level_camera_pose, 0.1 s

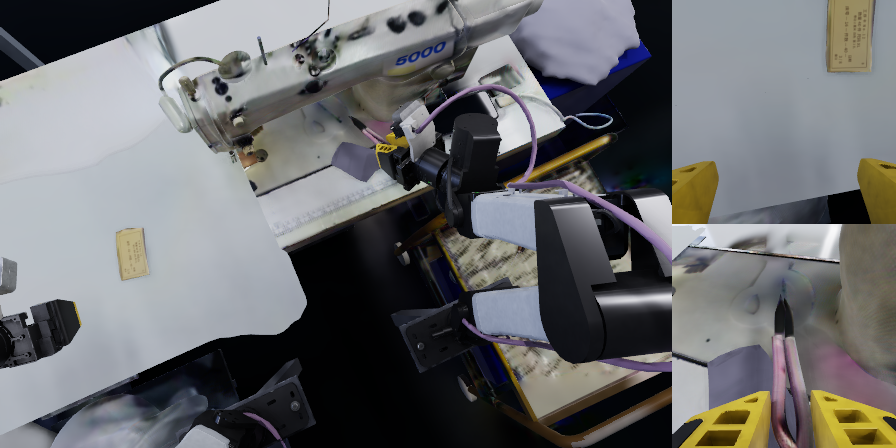R 91 646 291, -64 49 59, 71 9 70, 21. L -413 559 -12, -6 95 30, 97 -2 24, 73. Camera 704, 0 98 22, 100 0 0
R523661323436549559571509570021 L397640247494595530597498524073

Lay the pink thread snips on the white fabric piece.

R523661323436549559571509570016 L397640247495595530597498524074
